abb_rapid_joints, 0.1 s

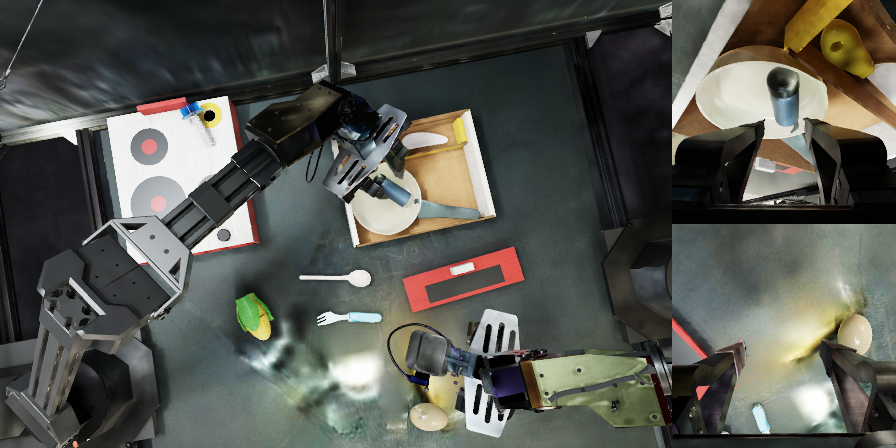R joints 5 5 24 10 56 25, -63 -110 89, -15 7 -99, -89 42 17, 59. L joints 35 46 -31 -31 74 -89, 229 -53 57, -38 -32 -86, 66 -75 -1, 31. Camera 131 54 767, 7 -2 -100, -19 -98 0
T_ROB_R: MoveAbsJ [5.1,5.4,23.6,9.8,55.9,24.7], vmax, fine, tool0;
T_ROB_R: g_MoveTo 59.4;
T_ROB_L: MoveAbsJ [35.5,45.9,-31.3,-31.1,73.9,-88.7], vmax, fine, tool0;
T_ROB_L: g_MoveTo 31.1;

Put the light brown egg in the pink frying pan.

T_ROB_R: g_MoveTo 60.0;
T_ROB_L: MoveAbsJ [35.5,44.6,-31.2,-31.0,73.9,-89.3], vmax, fine, tool0;
T_ROB_L: g_MoveTo 30.6;
